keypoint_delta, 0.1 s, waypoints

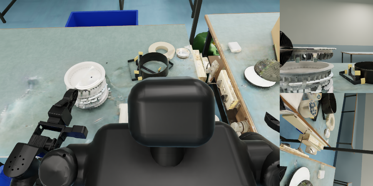R 478 625 422, -37 28 88, 91 -4 40, 94. L -292 622 513, 21 0 98, 0 100 0, 4. Camera 769, -2 78 63, 100 3 0

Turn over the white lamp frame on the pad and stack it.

L497505501503492499503501499
